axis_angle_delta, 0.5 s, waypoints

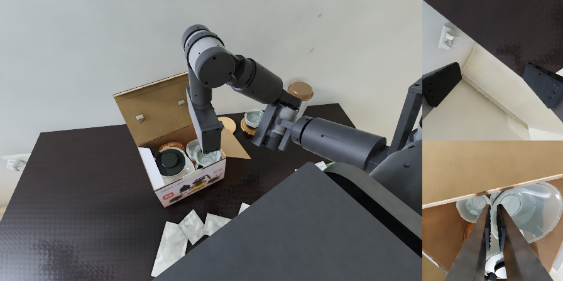R 418 -217 115, -4 2 -100, -95 32 5, 6. L 527 380 180, 22 0 -98, -97 -14 -21, 86. Base. Head -35 55. Camera 137 -47 601, 48 -33 -81, -57 -82 0

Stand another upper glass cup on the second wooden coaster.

right position: 0.1 -0.9 6.6; rotation: 0.13 -0.30 -0.95 29.6; gripper: 0.0
left position: 0.0 0.0 0.0; gripper: 8.6
base: 0.0 0.0 0.0
head: 0.1 0.0
